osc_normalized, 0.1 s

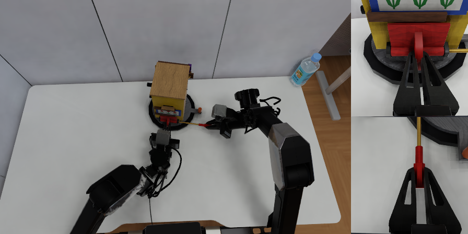R 416 -150 55, 16 76 -63, 98 -20 0, 13. L 425 6 52, 98 -19 -10, -19 -98 0, 8. Camera 72 -12 879, 42 -1 -91, -5 -100 -1

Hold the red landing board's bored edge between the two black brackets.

[0.000, 0.007, -0.001, 0.000, 0.000, 0.000, 1.00, 0.000, 0.000, 0.000, 0.000, 0.000, 0.000, 1.00]
